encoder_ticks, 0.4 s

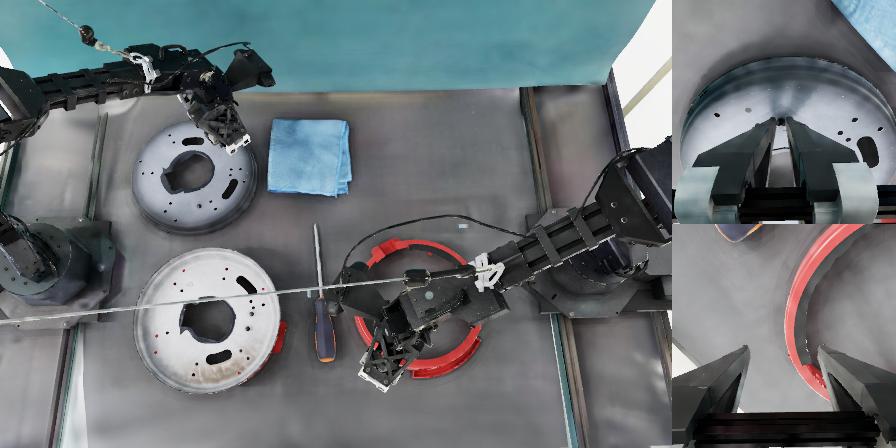R joints 21 9 18 6 57 52, -160 -110 91, -11 8 -99, 82 -56 -13, 52. L joints 40 13 19 0 59 0, 244 186 47, -2 2 -100, -76 -65 0, 5. Camera -263 -14 958, 34 -2 -94, -2 -100 1
2289,2148,2250,2112,2698,2645,52,2509,2194,2264,2047,2722,2053,5

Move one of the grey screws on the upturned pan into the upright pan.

2289,2148,2250,2112,2698,2645,52,2429,2048,2317,2049,2775,2051,0
